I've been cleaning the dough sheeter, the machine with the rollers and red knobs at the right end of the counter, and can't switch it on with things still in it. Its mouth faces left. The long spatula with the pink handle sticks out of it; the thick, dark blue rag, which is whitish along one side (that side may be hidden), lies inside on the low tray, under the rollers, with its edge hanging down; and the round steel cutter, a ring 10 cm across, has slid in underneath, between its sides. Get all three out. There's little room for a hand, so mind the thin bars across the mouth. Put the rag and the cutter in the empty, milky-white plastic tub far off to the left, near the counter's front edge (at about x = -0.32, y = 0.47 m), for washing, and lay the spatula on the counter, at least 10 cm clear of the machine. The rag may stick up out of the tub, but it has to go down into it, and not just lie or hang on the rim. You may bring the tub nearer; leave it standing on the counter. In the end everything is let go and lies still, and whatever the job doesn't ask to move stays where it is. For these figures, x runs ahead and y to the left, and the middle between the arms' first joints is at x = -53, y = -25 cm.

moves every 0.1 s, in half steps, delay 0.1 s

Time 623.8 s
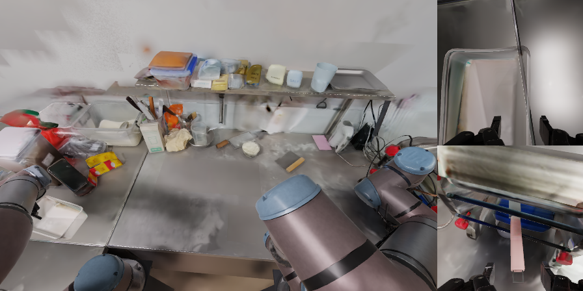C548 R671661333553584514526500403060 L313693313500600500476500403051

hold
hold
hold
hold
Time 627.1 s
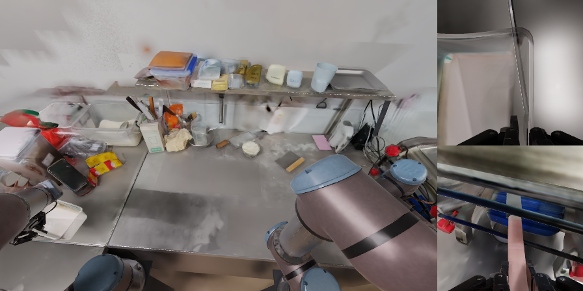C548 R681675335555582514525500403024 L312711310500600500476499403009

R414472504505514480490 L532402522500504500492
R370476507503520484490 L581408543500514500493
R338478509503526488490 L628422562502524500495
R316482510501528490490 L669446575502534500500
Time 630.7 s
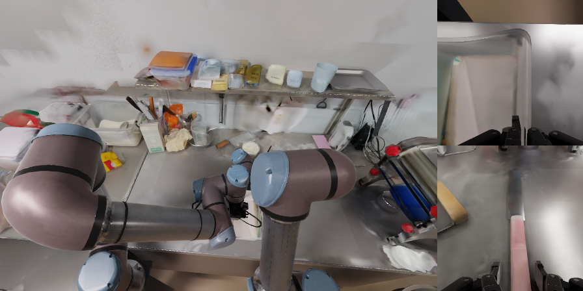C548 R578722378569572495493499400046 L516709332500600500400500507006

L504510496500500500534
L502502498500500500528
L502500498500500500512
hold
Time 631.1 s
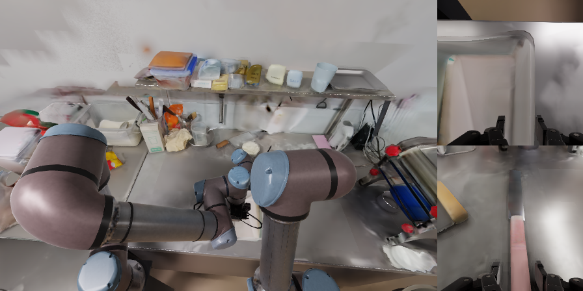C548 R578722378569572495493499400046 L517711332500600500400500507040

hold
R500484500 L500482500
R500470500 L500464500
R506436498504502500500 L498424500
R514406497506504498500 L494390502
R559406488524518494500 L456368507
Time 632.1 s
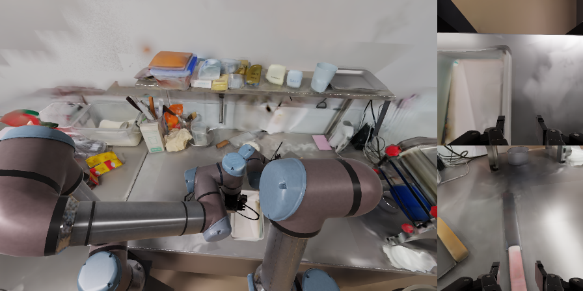C548 R589709376571570497483514402046 L509691333500600500400500507041

R695470453575558481500 L309394529
R699472451575560481500 L306398529
R701474448577560481500 L304400529
R701476448575560481500 L302402529
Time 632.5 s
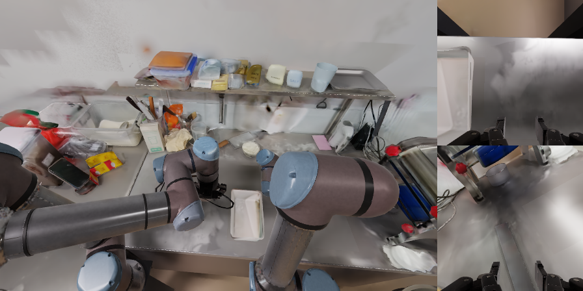C548 R612705371576565500463544418046 L487677337500600500400500507041

R701476446577560481500 L302402529
R701476446575562481500 L302402529
R701478446577562481500 L302402529
R701482448575560481500 L313404527
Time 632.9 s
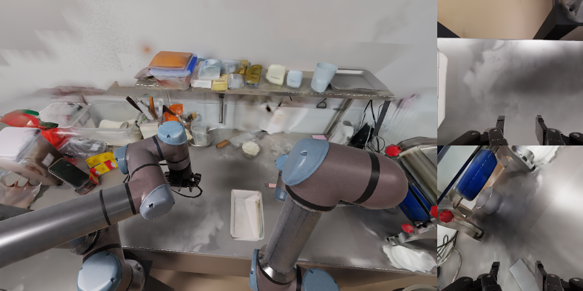C548 R639702364581558500449572452046 L460664341500600500400500507041

R701486448573558481500 L325410524
R701498452563550484500 L357426520
R701510454555544484500 L385440516
R700530459541532489500 L424460509
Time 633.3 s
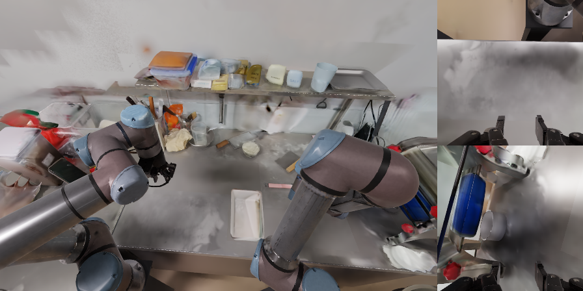C548 R661701359585553497447583483046 L442655344500600500400500507041

R696548463530522492500 L452474505
R680558468518514495500 L474486504
R664564471510506497500 L488492503
R631556477504504498500 L494496502
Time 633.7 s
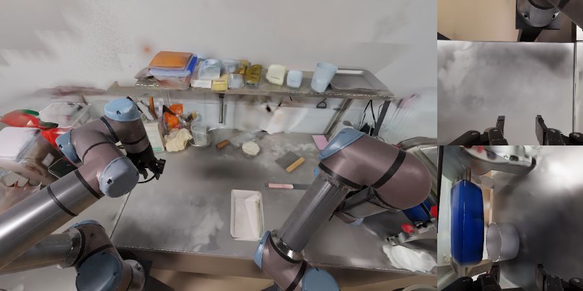C548 R686706354586550494450586502046 L435651345500600500400500507041

R605548483 L496496500
R569532489
R542520495
R522510499
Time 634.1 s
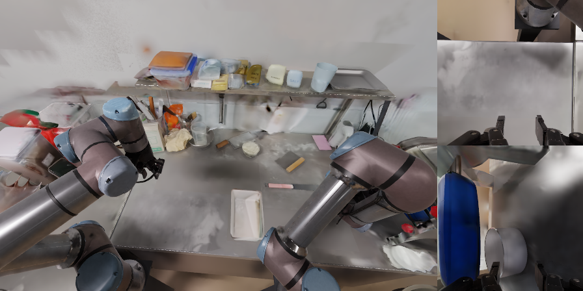C548 R697711352586550494450587503046 L434651345500600500400500507041

R510506499
R506502500
hold
hold
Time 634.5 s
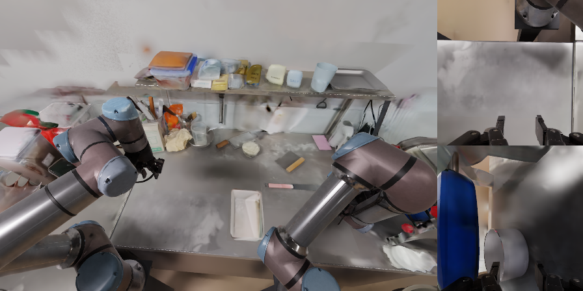C548 R699712351586550494450587503046 L434651345500600500400500507041

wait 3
R512504503
R526510506502498500500
R549514507
R567516508
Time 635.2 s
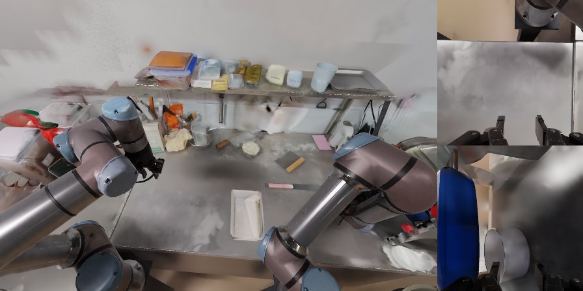C548 R701713352586550494450587503046 L434651345500600500400500507041

R565516506502500506479
R556514502501500512479
R536512500501500520479
R520512499502500526490
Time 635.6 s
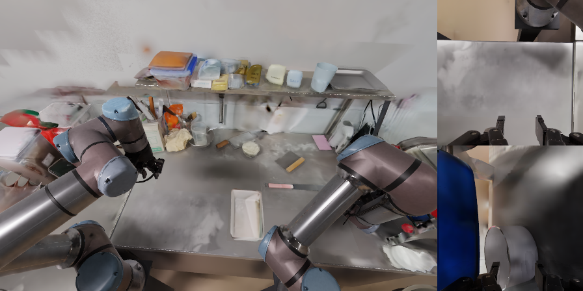C548 R708715353585552495448586503040 L434651345500600500400500507041

R508506499502500528491
R500508500502500528500
R498504500501500520500
R496502500501500514500
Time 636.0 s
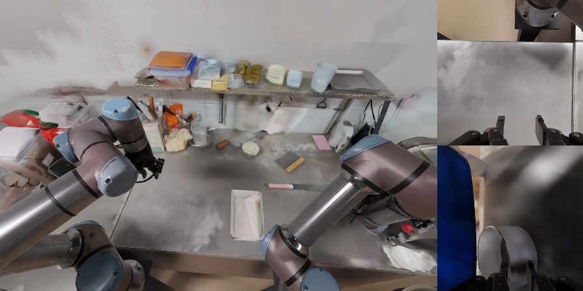C548 R710716353579561495439579504025 L434651345500600500400500507041

R496502500501500508500
hold
hold
hold
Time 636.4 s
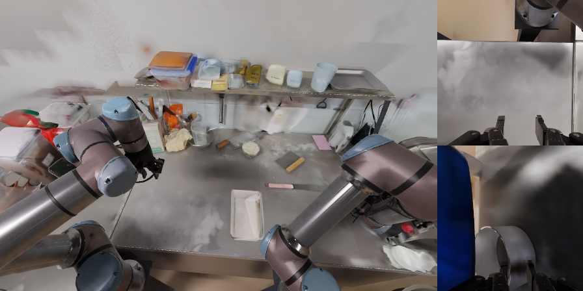C548 R710716353576564496436577504026 L434651345500600500400500507041

hold
hold
hold
hold
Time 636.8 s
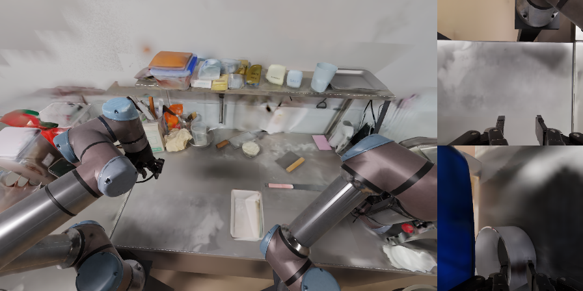C548 R709716353576565496435576504026 L434651345500600500400500507041

R486500501500500504500
R472500502501500508500
R440500504501500522500
R412502508502500532500
R378504508503500550500
R354506510504500566500
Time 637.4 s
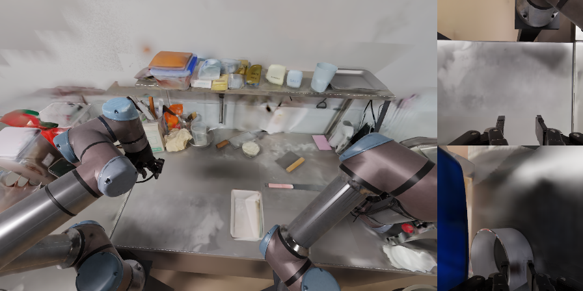C548 R704716353571570496430571505026 L434651345500600500400500507041

R340506511505500582500
R332506509506500594500
R342506509506500594500
R356502506506500590500
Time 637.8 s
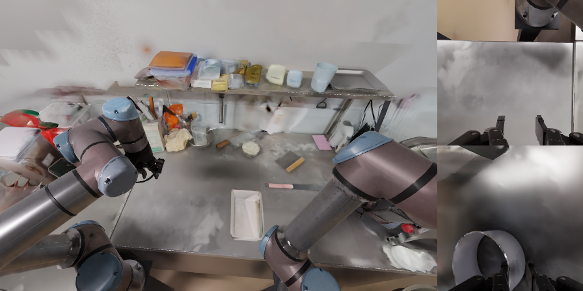C548 R686718354546589498411546505026 L434651345500600500400500507041

R384498506505500574500
R410498504504500558500
R442496504503500538475
R466496502502500524475
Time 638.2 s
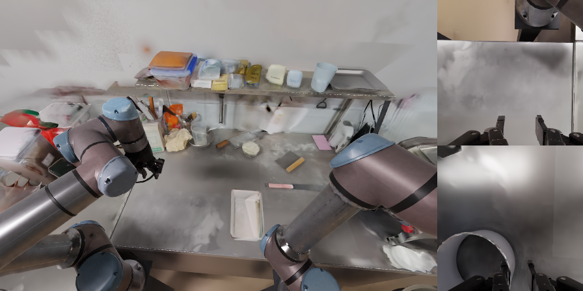C548 R671718355514599499401514506026 L434651345500600500400500507041

R482498503501500512475
R492498503
R498498502500500502488
hold
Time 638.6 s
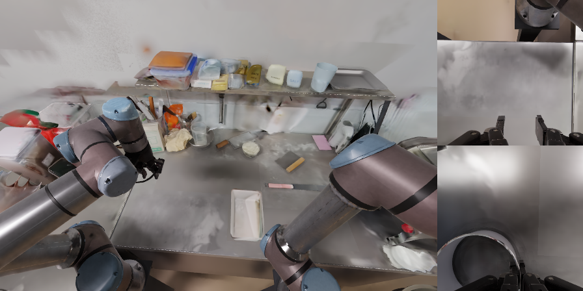C548 R667718355507600500400507506004 L434651345500600500400500507041

hold
hold
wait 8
R494486500
R490470501
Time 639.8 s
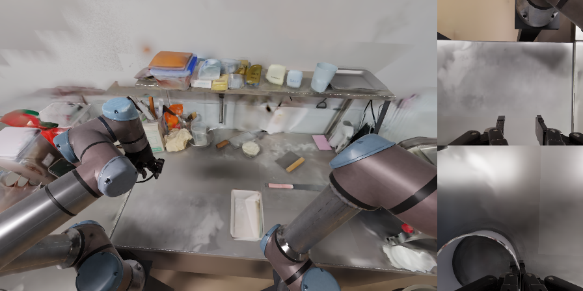C548 R668718355507600500400507506004 L434651345500600500400500507041

R458444499500508504497
R428424497500514506497
R385408494503528510497
R351402490503538512496
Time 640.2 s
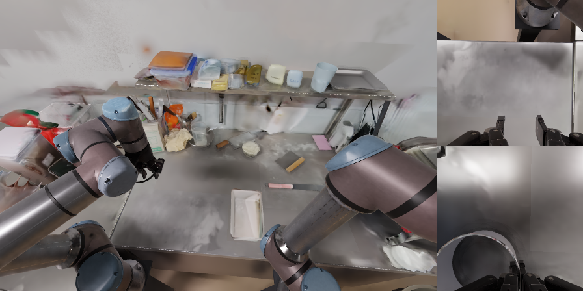C548 R664712355506600500401506509004 L434651345500600500400500507041

R318408480503554512496
R298416471503568510496
R281432463503582508496
R270446455500594506497
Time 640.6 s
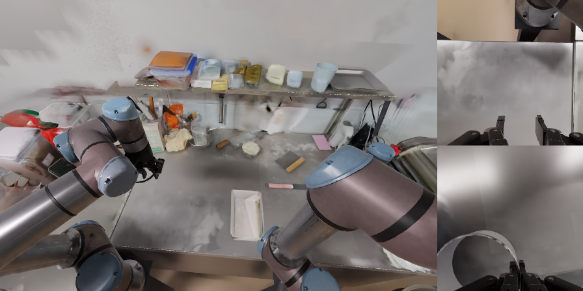C548 R644701353502600500404501529004 L434651345500600500400500507041

R264456450500602504497
R262462446500606502497
R262466444500610502496
R262468444500610502497
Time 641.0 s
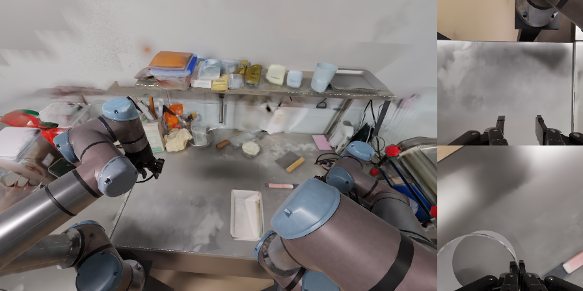C548 R616694348500600500424500565004 L434651345500600500400500507041

R262468442500610502497
R260468442500610502496
R260468442500610500497
R260468442500610500497
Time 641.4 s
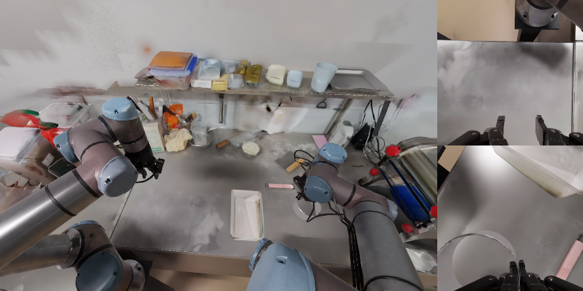C548 R587690342500600501461499592004 L434651345500600500400500507041

R260474446500600500497
R258480448500590500497
R271498461500558502497
R286512474500530502497
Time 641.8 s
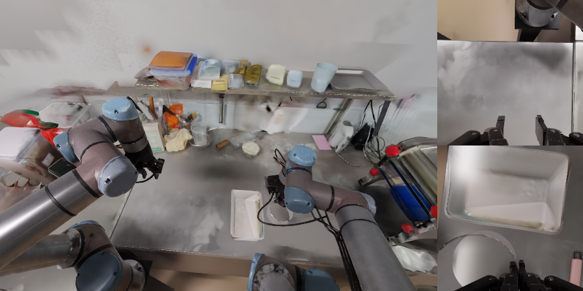C548 R556687336500600501504499600004 L434651345500600500400500507041

R327518486500508500497
R363522493500494500497
R410516496500492500497
R446510500500494500497
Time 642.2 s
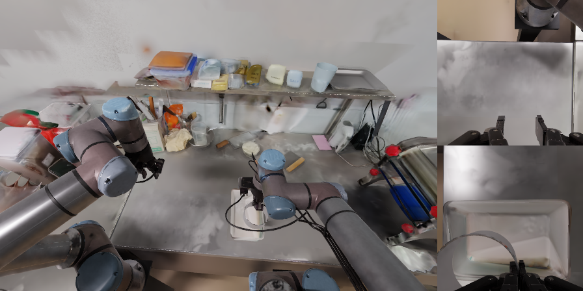C548 R538689334500600501508499600004 L434651345500600500400500507041

R472506500
R486502501
R494500500
hold
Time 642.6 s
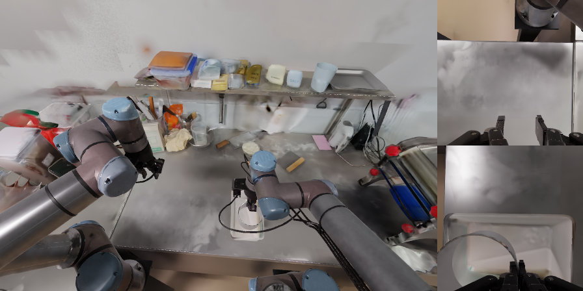C548 R533690334500600501506499600004 L434651345500600500400500507041

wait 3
R500514500
R500526500
R500554500
R502580498
